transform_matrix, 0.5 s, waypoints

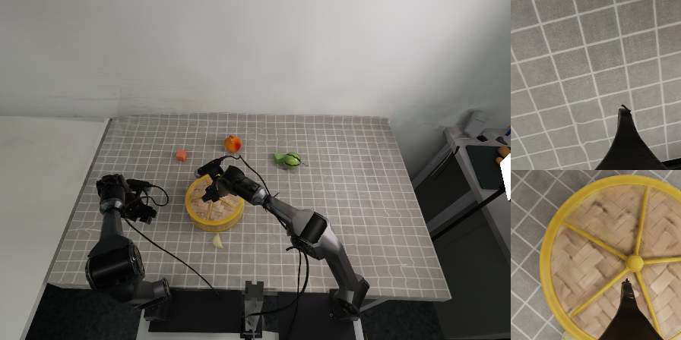R 331 128 162, 34 27 -90, 62 -78 0, 38. L 237 377 133, 2 -4 -100, -22 -98 4, 45. Camera -163 18 1023, 56 -2 -83, 0 -100 3
right matrix: 0.703 0.625 0.339 0.331 0.563 -0.781 0.271 0.128 0.434 0.000 -0.901 0.162; gripper: 0.038
left matrix: 0.976 -0.219 0.018 0.237 -0.218 -0.975 -0.042 0.377 0.027 0.037 -0.999 0.133; gripper: 0.045

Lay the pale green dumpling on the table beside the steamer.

right matrix: 0.807 0.532 0.257 0.271 0.487 -0.845 0.220 0.127 0.334 -0.052 -0.941 0.141; gripper: 0.045
left matrix: 0.975 -0.220 0.018 0.237 -0.219 -0.975 -0.042 0.377 0.027 0.037 -0.999 0.133
